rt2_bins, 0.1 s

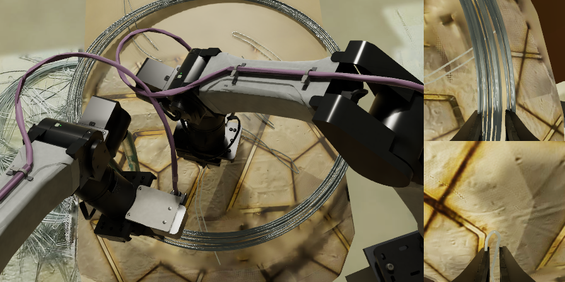R 256 -11 35, -17 11 -98, -53 -85 -1, 7. L 163 94 90, -42 -33 -84, -80 58 17, 17. Camera 1 -1 852, 33 -3 -94, -31 -95 -8

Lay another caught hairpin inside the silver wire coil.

0 141 131 128 128 128 130 255 128 128 128 128 128 128 224
